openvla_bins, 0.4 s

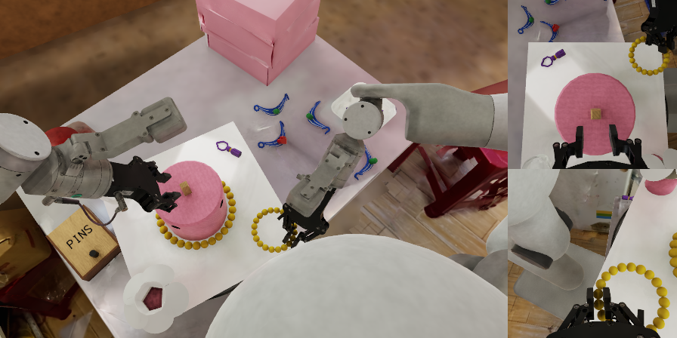R 73 133 650, -42 84 34, -81 -52 26, 11. L -146 30 569, 43 14 89, 50 78 -36, 32. Camera 897, 0 -42 -91

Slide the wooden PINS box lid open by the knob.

93 90 77 127 127 127 0 61 170 151 118 96 63 107
